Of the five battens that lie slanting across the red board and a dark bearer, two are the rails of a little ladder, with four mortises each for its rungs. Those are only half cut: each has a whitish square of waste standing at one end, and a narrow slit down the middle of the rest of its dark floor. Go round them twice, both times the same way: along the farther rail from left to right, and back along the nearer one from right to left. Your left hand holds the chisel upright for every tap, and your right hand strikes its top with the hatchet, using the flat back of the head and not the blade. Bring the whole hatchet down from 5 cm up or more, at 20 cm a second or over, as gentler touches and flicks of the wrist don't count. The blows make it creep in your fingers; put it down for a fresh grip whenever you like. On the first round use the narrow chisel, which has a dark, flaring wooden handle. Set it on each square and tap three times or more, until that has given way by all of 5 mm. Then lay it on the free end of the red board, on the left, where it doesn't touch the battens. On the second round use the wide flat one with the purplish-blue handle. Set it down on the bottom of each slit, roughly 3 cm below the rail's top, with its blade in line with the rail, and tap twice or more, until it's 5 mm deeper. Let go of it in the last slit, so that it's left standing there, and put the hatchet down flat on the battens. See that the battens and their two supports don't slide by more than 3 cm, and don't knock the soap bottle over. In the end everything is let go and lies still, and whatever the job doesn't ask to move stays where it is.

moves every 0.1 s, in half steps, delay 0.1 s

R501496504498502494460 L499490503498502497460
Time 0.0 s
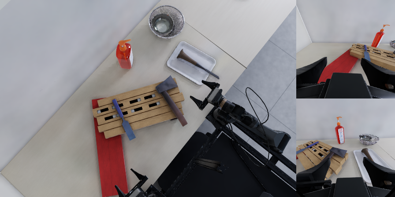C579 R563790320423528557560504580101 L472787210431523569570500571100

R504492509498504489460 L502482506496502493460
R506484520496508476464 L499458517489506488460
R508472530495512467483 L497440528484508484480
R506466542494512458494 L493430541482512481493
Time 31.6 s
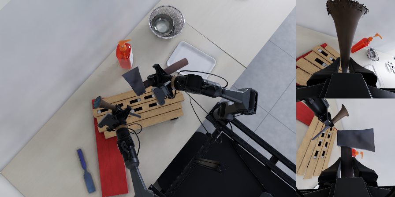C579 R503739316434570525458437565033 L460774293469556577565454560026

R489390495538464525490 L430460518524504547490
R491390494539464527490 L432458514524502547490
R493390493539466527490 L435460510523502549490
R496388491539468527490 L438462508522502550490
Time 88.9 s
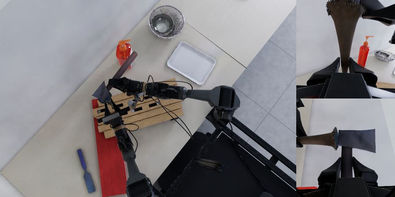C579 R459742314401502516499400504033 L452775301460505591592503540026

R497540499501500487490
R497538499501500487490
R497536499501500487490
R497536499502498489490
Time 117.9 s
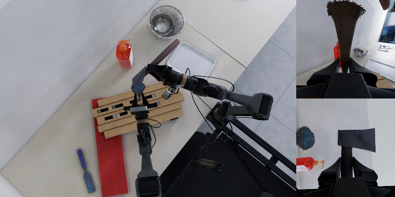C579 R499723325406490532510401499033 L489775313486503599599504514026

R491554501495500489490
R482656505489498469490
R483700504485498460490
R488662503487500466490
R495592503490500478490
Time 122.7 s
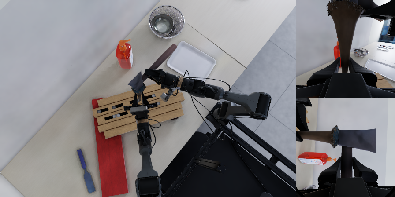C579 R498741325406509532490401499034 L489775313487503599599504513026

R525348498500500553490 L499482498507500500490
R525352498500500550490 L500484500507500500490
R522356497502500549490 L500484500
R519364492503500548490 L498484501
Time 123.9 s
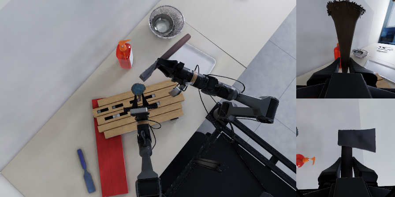C579 R509708326409481536519402495033 L489772311486501599599504514026

R543428500507506522490 L501426487518500502490
R540442502506506516490 L502438492516500502490
R537456504504506509490 L501448494514500503490
R532476508499506503490 L501452494512500504490
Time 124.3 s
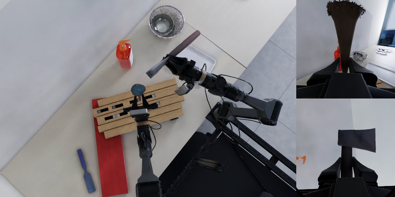C579 R516698326411474538525404492033 L489768310486497599599503514026

R527490508499506498490 L501454494512500504490
R523498506497506495490 L501454494512500504490
R522500507497506495490 L501454494512500504490
R522500507497506495490 L502458496511500502490
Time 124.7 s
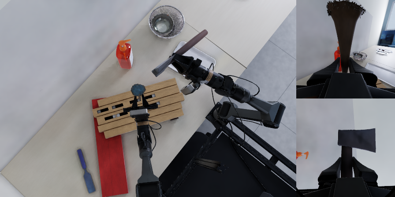C579 R521698327411479541520402493033 L489767310486496599599503514026

R523498506497506495490 L502470499508500502490
R524498503497506495490 L513484506504502502490
R526498502497506495490 L525490512501506502490
R524500503497506495490 L548494518498510501490
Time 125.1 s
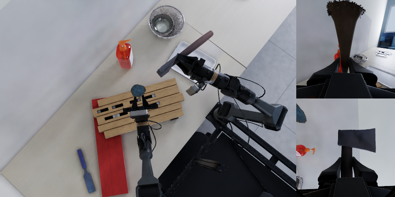C579 R527701327411489544511401497033 L490762310487492599599504513026

R521504503497506495490 L570498525494516499490
R514520503493504490490 L584506528492518498490
R505536504493504486490 L589512529490518499490
R498558504488502479490 L574528528488516501490
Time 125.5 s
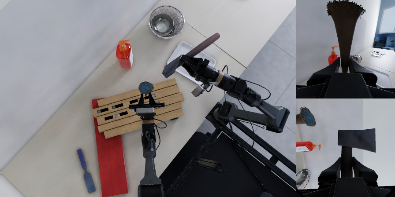C579 R531704327412497547504400501033 L500760313494492599600504506026

R491572504488500475490 L561540526486512500490
R488584501486498471490 L534552523486506500490
R487586499486496471490 L521554520486504500490
R487564499491496482490 L510544515489502498490
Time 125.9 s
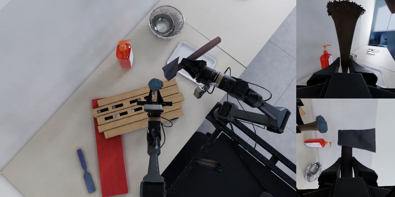C579 R533715327414516548487401510033 L509763316501496600600504499026

R489552498493498486490 L505534511492500498490
R491540501493498490490 L504524509493500500490
R493534500494500492490 L504520507
R490532499497498492490 L504518507
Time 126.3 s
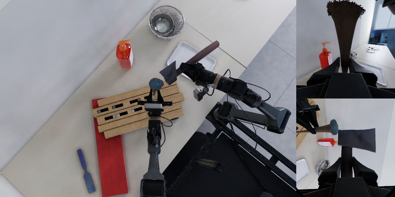C579 R535725326416529546475404516033 L509766316501498600600505499026

R487524502 L504520507
R487520502499498496490 L504518507
R487516502499498496490 L504518507
R487516502498498497490 L503516505
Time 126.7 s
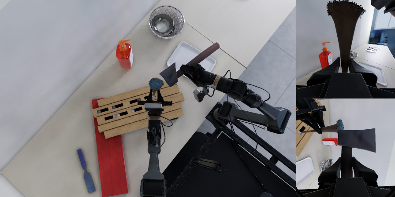C579 R536729326418535546470406519033 L509767317501499600600505499026

R487516502499498498490 L502510503
R486514500499498498490 L501504502
R484512501
R484510501
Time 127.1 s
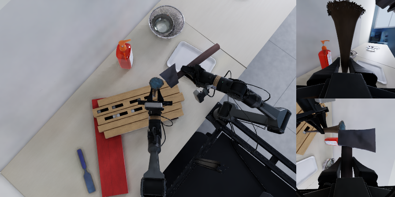C579 R537732325420539545467408521033 L509768317501501600600504499026

R483508504501498502490
R482504502
R481502503
R481502503
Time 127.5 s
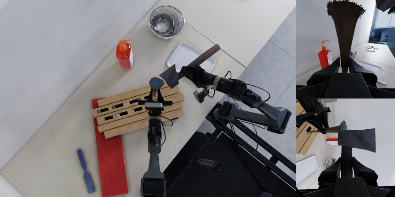C579 R537733325420540545466409522033 L509768317501501600600504499026

R482500505
R482500505
R483498504
R488500503
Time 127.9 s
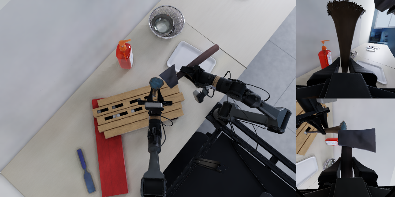C579 R536733325420539545467408521033 L509768317501501600600504499026

R494502502
hold
hold
hold
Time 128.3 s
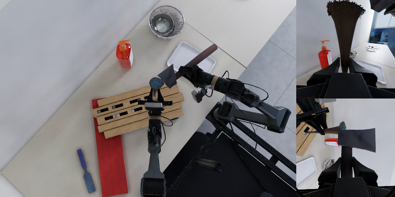C579 R535733325419539544467408521033 L509768317501501600600504499026

hold
R498494511502502503490
R495490521506506508490 L500502500502500499490
R486478536512512518490 L500504500
R481466547517516529490 L499508503503502498490
R472456545522512536490 L499516503
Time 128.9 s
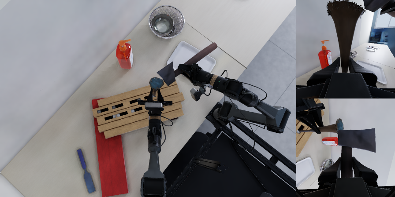C579 R533732329419533549473406519033 L509769317501500600600504499026

R467448534525504541490 L499522506501502497490
R462448508525492541490 L499524506
R464454493523486538490 L498524504496500501490
R474464486519486528490 L498518504
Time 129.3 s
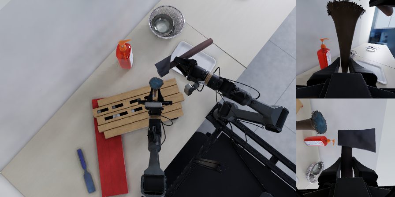C579 R527726334415510552493401507033 L510772318501501600600502499026

R482474483513488520490 L497512502
R487482485509488513490 L497510502
R490488485505490511490 L497506502
R492490484504490509490 L497506502
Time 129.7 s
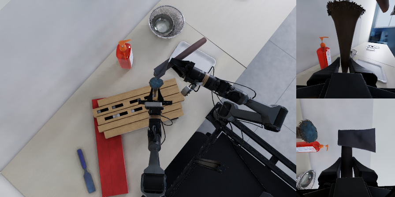C579 R523723331411497546504400500033 L510774319501502600600502499026

R492490484504490509490 L497508502
R496490486504490507490 L497508502
R496490486503492505490 L497510502
R497492488502492506490 L497510502
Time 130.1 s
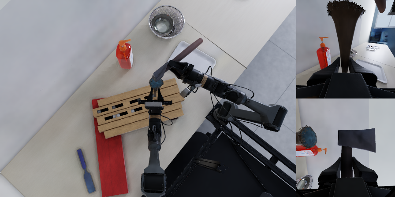C579 R521723329409492541507400498033 L510774319501501600600502499026

R501494494 L497510499
R504496502 L497510499
R507498507 L497510499
R507498510 L497510499
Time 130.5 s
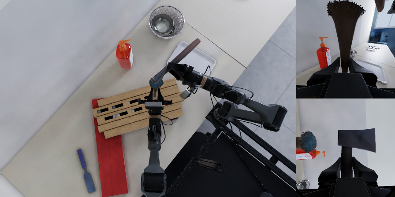C579 R519722326407490536510401497033 L510774319501501600600502499026

R507498510 L497510499
R508498509 L500508500
R507498507 L500508500
R506498506 L500508500
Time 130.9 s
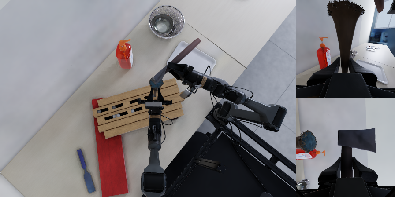C579 R520722327408490537510401497033 L510774319501500600600502499026

R506498506 L500508500
R505498504 L500506500
R504498502 L500506500
R502496499 L500506500
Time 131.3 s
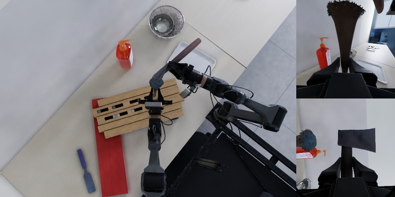C579 R520723328408491538510400498033 L510774319502500600600503498026

R502494496 L500506500
R501496497 L500506500
R501496497 L500506500
R501496497 L499506498
L499506498
L500506500
L500504500
L500504500
L500504500
L500504500
R493532504497500492490 L500504500
R486608512490500478490
R485680517482500462490
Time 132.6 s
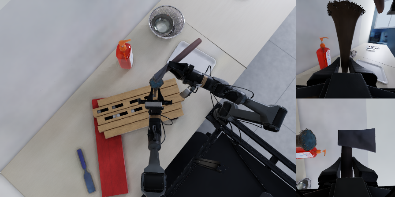C579 R520723328408491538509400498033 L510774319502500600600503498026

R488694518481500457490
R492640517484502470490
R497572509492500484490
R497554507502500484490
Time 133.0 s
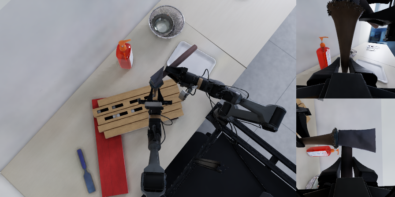C579 R520742329408505538498400508033 L510774319502501600600503498026

R497556507499502484490
R496556508499502484490
R497556509499502484490
R497554509499502484490
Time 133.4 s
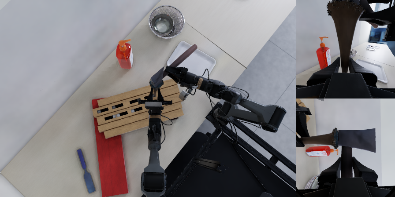C579 R520742329407504537498400506033 L510774319502501600600503498026

R497550507497502485490
R498548508499502484490
R498546508499502484490
R500542507500502486490
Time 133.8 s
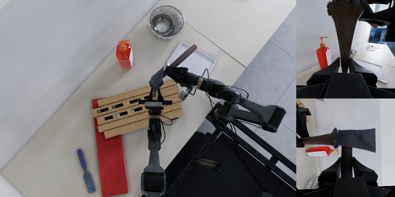C579 R520742329407504537499400507033 L510774319502501600600503498026

R502536506501504487490
R503532505501504487490
R502532503501502487490
R502528503501502490490
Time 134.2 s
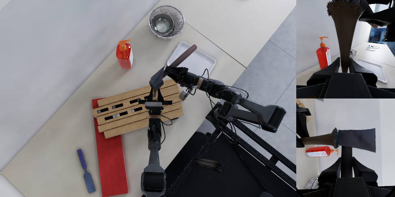C579 R520742329407504537499400507033 L510775319502501600600503498026

R502526503501502490490
R502526503502502489490
R502526503502502489490
R501526504501502490490
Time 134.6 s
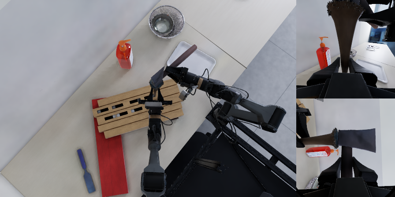C579 R520742329407504537499400508033 L510775319502501600600503498026

R501526504501502490490
R502526503502502489490
R501526504502502489490
R501526504503502491490
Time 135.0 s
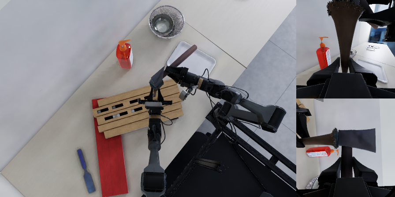C579 R520742329407504537499400508033 L510775319502501600600503498026

R501526504503502491490
R499526503503502491490
R501526504501502490490
R501498504504504495490 L500504500
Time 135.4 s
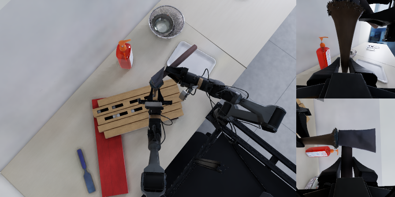C579 R520742329407503537499400507033 L510775319502501600600503498026

R502470506504504502490 L500508500
R505442504509504506490 L500508500
R507422503509504513490 L499506498
R507410503508504516490 L499506498
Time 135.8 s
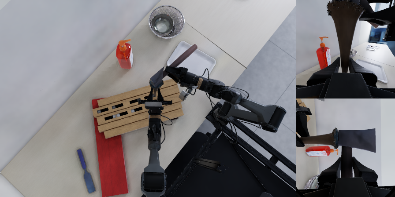C579 R520741329407505537497400505033 L510775319502501600600503498026

R508404504506504520490 L500506500
R509402503504504524490 L500506500
R512394504503502527490 L500506500
R514388500503502529490 L500504500
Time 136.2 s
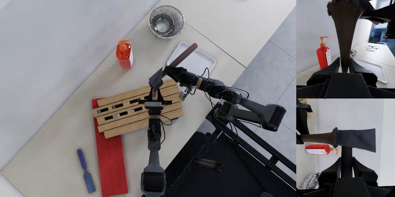C579 R519740329408507538493400501033 L510775319501501600600502499026

R516382499501500533490 L500504500
R517378496500500536490 L499504498
R517374493500498539490 L499504498
R518370491502498539490 L500504500
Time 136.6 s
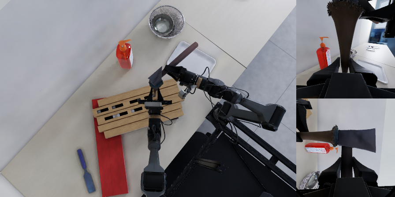C579 R519740330409508540491400500033 L510775319501500600600502499026

R518364488501498540490 L502504499
R520360487500498543490
R518362483498496544490
R515362480498494544490
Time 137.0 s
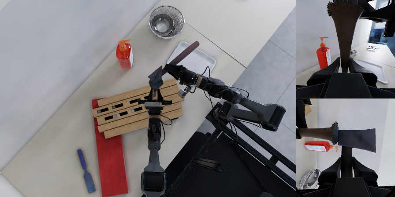C579 R520740332410509542490401498033 L510775319501500600600502499026

R516362477498492544490
R515362476498492544490
R515362476500490546490
R514362474500490546490
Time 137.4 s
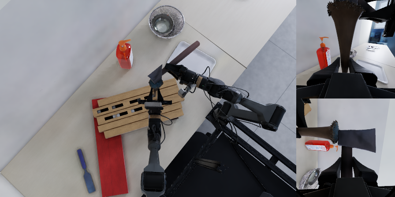C579 R520740332410509543489401499033 L510775319501500600600502499026

R514370474500490543490
R513384472503490537490
R510410476505490528490
R504446485504494517490
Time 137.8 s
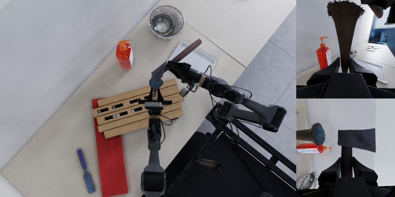C579 R521728331409497542504400500033 L510775319501500600600503499026

R500482493503498505490
R497508502
R496514505
R496516505
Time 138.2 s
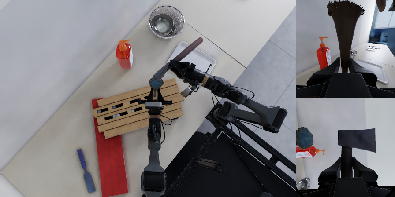C579 R521721329409489539511401498033 L510775319502500600600503498026

R497514502
R497512502
R496510501
R498506501
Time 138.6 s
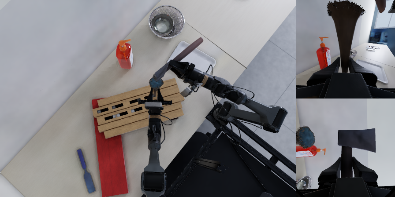C579 R521722329409491540509400498033 L510775319502500600600503498026

hold
hold
hold
hold
